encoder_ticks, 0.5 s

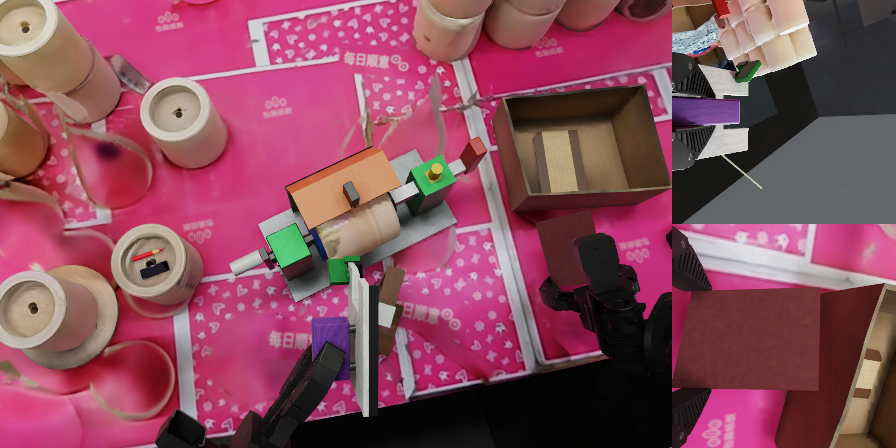R joints -4 -98 63 -136 -92 1 -50, 252 -415 68, 39 -22 -89, -2 -97 24, 89. L joints 49 51 -25 -146 77 -15 -25, 229 33 366, 62 -74 27, -42 -3 91, 24. Camera 213 28 1021, 24 -6 -97, -25 -97 0
2004,930,2764,505,1000,2064,1479,89,2607,2632,1766,384,2927,1874,1769,24

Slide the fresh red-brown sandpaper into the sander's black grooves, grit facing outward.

2075,1074,2848,505,1352,1962,1207,78,2607,2632,1766,384,2927,1874,1769,0
